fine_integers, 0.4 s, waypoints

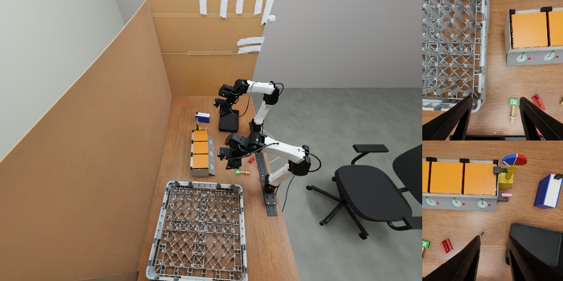R 309 -204 294, 44 2 -90, 8 -100 1, 35. L 287 190 284, 43 -2 -90, -4 -100 0, 59. Camera 379 622 1060, 0 -61 -79, -100 0 0
30875,-20439,29390,-30499,-1214,-7163,3462,28673,18953,28430,30548,-595,6822,5881

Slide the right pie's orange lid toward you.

43006,-16569,22706,-30488,-765,-7137,3420,41478,13081,22759,30527,135,7010,6028
